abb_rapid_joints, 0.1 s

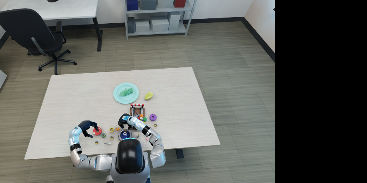R joints -54 -17 45 18 -43 -5 34, 283 38 88, -56 11 -82, 39 91 -14, 32, tips -55 62 113, -52 100 120, -62 49 36. L joints -17 55 9 28 -2 -34 -51, 240 262 147, -34 -47 -81, 82 -57 -1, 46, tips 4 54 125, 5 109 132, 42 42 54. Camera -154 -32 1215, 56 -3 -83, -7 -100 -1
T_ROB_R: MoveAbsJ [-54.3,-17.0,44.7,17.6,-43.5,-4.7,33.8], vmax, fine, tool0;
T_ROB_R: g_MoveTo 32.1;
T_ROB_R: Set_thumb [-55.1,61.5,112.7];
T_ROB_R: Set_index [-51.6,100.4,119.9];
T_ROB_R: Set_middle [-62.0,48.8,35.9];
T_ROB_L: MoveAbsJ [-17.4,55.2,9.5,27.8,-1.8,-34.4,-51.2], vmax, fine, tool0;
T_ROB_L: g_MoveTo 45.8;
T_ROB_L: Set_thumb [4.1,53.6,124.7];
T_ROB_L: Set_index [4.5,108.8,131.7];
T_ROB_L: Set_middle [41.8,41.8,54.1];

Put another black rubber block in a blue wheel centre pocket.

T_ROB_R: MoveAbsJ [-53.4,-20.3,39.8,-0.8,-45.4,11.8,46.6], vmax, fine, tool0;
T_ROB_R: g_MoveTo 38.4;
T_ROB_R: Set_thumb [-55.1,61.7,112.7];
T_ROB_R: Set_index [-51.5,100.1,119.8];
T_ROB_L: g_MoveTo 51.2;
T_ROB_L: Set_thumb [4.0,53.9,124.7];
T_ROB_L: Set_index [4.4,108.5,131.7];
